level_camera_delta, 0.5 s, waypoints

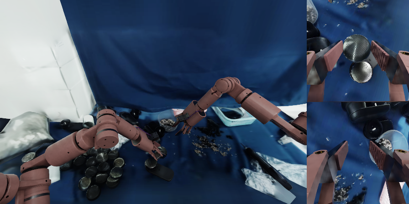R 115 570 521, -43 89 16, -28 -30 91, 41. L 29 572 397, 53 82 21, 37 0 -93, 53. Base. Camera 672, 0 60 80, 100 1 0

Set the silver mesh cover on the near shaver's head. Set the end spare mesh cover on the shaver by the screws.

R502504502500500500479 L520499500500497500495 B500500499
